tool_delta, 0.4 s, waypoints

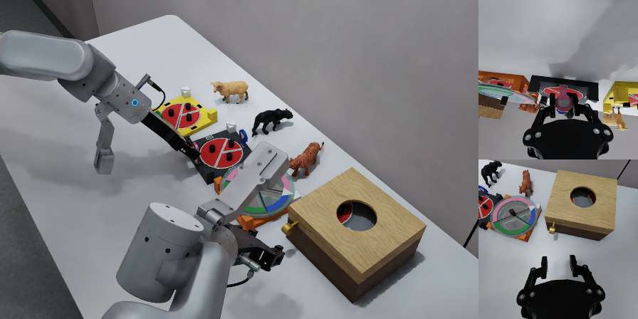R 32 583 417, 44 71 56, 79 0 -62, 38. L -101 670 709, 59 80 12, -45 21 87, 27. Camera 717, 0 70 71, 100 0 0

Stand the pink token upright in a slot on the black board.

R500500500500500500501 L496497493502499500473
